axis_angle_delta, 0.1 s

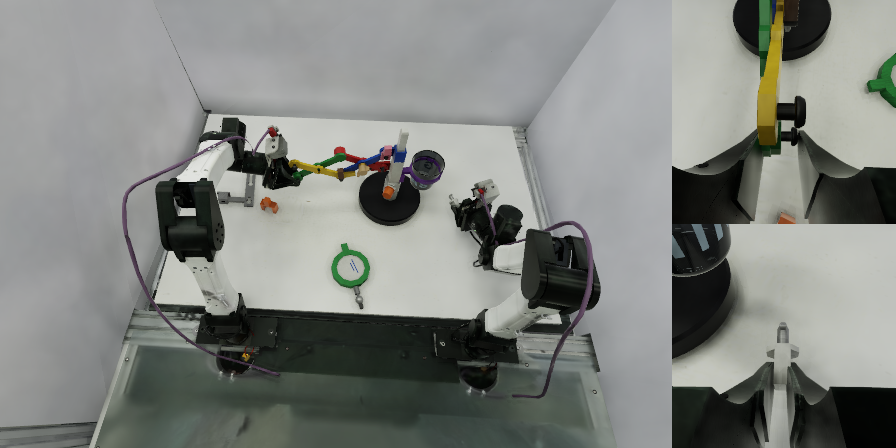R 381 -283 66, 89 36 -28, 38 -93 2, 11. L 387 184 163, 14 -93 -34, -99 -14 -2, 27. Camera -159 42 930, 47 3 -88, 6 -100 0

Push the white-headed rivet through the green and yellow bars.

right position: -3.3 1.0 1.9; rotation: 0.16 0.97 0.19 2.4; gripper: 0.0
left position: 0.0 -0.1 -0.4; rotation: -0.05 0.86 -0.51 0.3; gripper: 0.0
